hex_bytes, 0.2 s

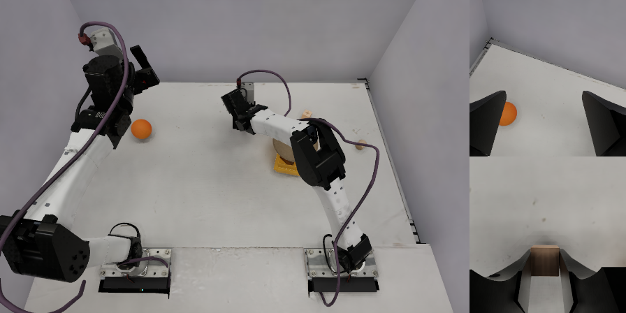R 38 823 610, 7 69 72, 100 -5 -5, 30. L -277 518 550, -19 19 96, 95 -22 23, 92. Camera 870, 0 87 49, 100 0 0

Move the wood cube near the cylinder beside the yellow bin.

74D85F7CF82A7EA7CECE5800800800800800800000
